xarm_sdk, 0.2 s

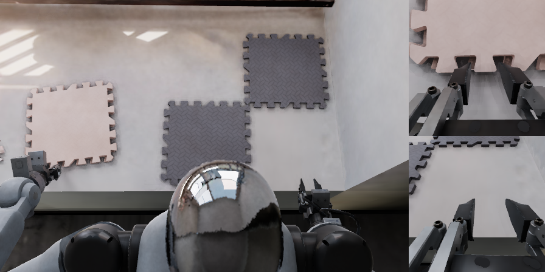R 228 -298 81, 85 0 -53, 0 -100 0, 39. L 285 521 22, 50 7 -87, 14 -99 0, 36. Camera -20 21 1234, 32 0 -95, 1 -100 0
right.set_servo_cartesian([228.2, -298.1, 80.6, 179.9, -58.3, 0.0])
right.set_gripper_position(339)
left.set_servo_cartesian([285.0, 520.7, 22.0, -179.7, -30.1, 7.8])
left.set_gripper_position(315)

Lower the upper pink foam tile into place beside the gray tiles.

right.set_servo_cartesian([228.3, -298.3, 80.7, 180.0, -58.2, 0.0])
right.set_gripper_position(346)
left.set_servo_cartesian([285.4, 520.9, 20.0, -179.7, -30.1, 7.8])
left.set_gripper_position(286)
